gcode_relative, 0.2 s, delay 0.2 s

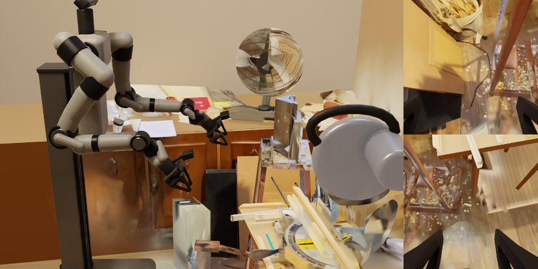R 412 -244 124, 71 -5 -71, -6 -100 1, 49. L 581 275 116, 72 11 -68, -4 -98 -20, 89. Base. Camera 428 -1797 894, 2 94 -34, 100 -2 0

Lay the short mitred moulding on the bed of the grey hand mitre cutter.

T1 G91 G1 X0.0 Y0.0 Z0.0 A0.0 B0.0 C0.0 S49.4
M100 (base) 9.9 -1.5 0.5
